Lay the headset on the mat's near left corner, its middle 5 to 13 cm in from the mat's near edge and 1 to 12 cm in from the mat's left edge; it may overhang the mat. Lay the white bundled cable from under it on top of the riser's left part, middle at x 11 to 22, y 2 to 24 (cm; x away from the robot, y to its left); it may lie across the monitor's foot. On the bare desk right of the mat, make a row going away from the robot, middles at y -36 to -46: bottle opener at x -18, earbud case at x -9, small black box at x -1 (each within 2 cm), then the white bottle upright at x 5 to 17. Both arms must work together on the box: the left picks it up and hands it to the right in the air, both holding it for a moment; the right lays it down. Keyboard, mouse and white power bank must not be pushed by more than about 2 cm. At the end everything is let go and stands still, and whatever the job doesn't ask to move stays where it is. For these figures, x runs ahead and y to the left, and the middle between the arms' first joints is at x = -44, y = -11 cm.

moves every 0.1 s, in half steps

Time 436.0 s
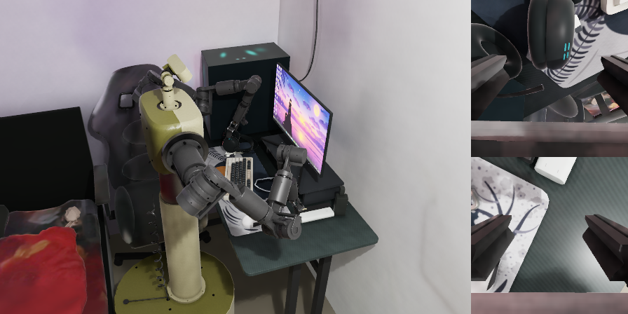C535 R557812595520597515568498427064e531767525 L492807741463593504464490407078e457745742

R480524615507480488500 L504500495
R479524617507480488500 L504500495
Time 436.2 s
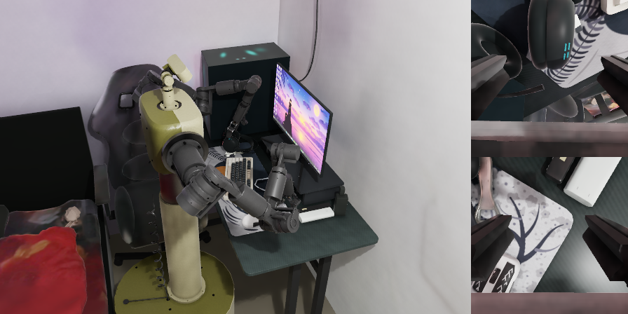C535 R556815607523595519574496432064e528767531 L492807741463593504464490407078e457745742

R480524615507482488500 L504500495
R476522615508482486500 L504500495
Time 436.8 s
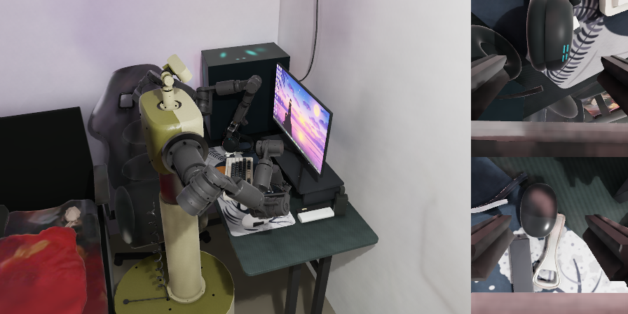C535 R550822636530591529583490445064e520766546 L492807741463593504464490407078e457745741

R494502519 Le497494507
R499500504 Le497494507
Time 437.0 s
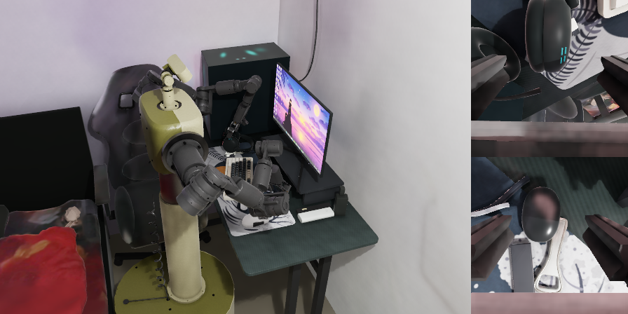C535 R550822637531590529583489446064e520766547 L493807740464593504464490407078e457745742

hold
hold
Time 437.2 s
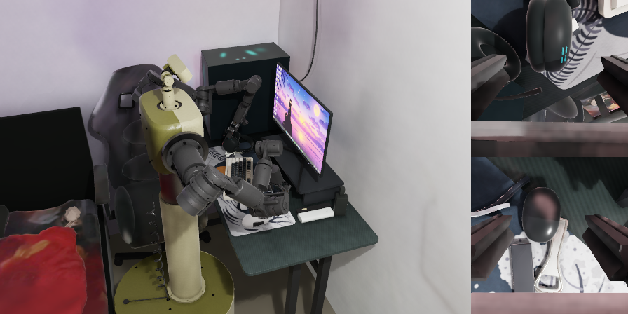C535 R550822637531590529583489446064e520766547 L493807740464593504464490407078e457745742

hold
hold
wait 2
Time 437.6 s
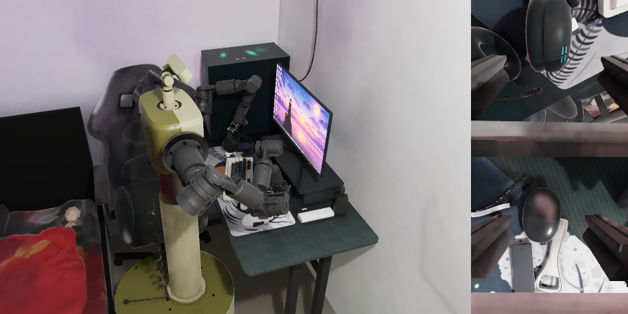C535 R550822638531590530583489446064e520766547 L492807740464593504464490407078e457745742

hold
R496506509500498500500 L496516499500504500500
R495514517500496500500 L495532496501508498500
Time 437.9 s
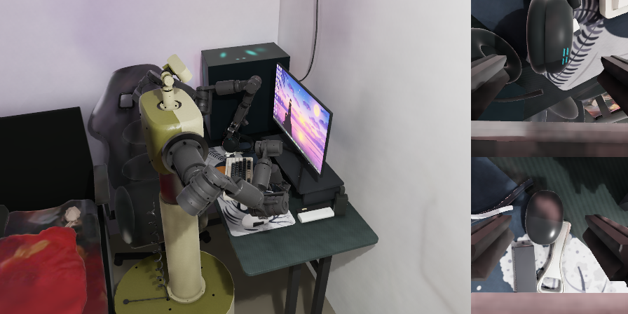C535 R550823639531590530584489447064e519766547 L492808740464593505463490408078e457745742

R503526519 L494542498
R509534514 L496548499
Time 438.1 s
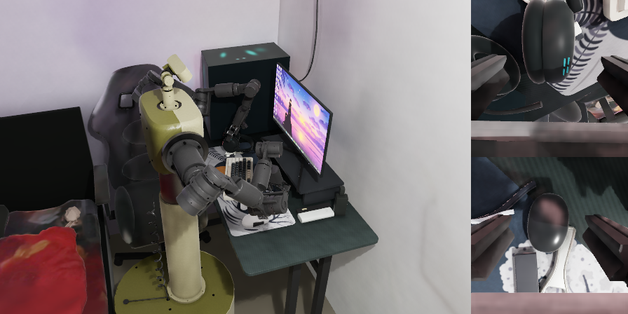C535 R551826641530590531584489447064e519766548 L492813740465594505461491408078e455748742

R510532508 L498544499
R510526508 L500538500
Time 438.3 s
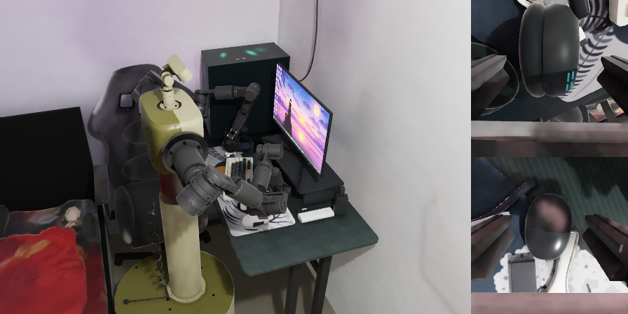C535 R552829642530590530584489448064e518766549 L492817740465594505461491408078e454749742

R504514506500500500460e508490501 L500522500499500502460
R499504502500500500460e513490501 L500506500499500502460
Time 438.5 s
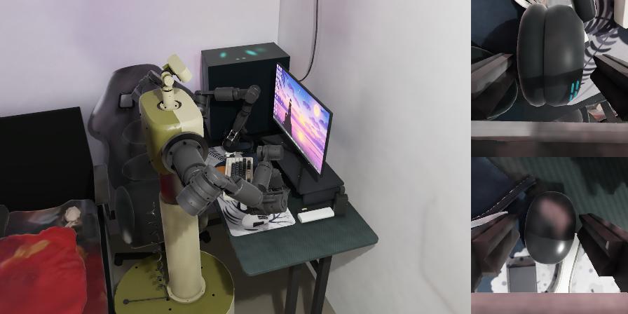C535 R552831642530590530584489447055e518766549 L492819740464593505462490408069e454750741

R500500500500500500460 L500500500500500500460
R500500500500500500460 L499500497500500500460
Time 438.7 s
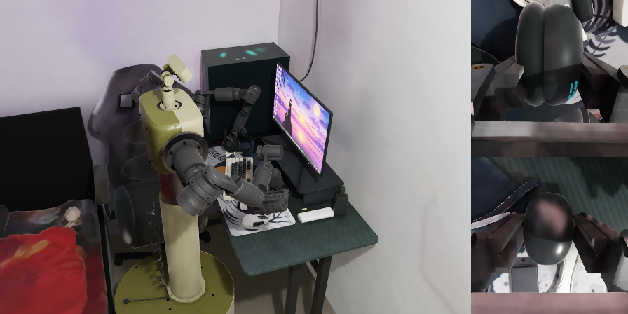C535 R551831643530590530585489448044e519765549 L492819740464593505461490409037e455750741

R500500500500500500460 L502500501503500499464
R501500498500500500460 L502500501501500498464
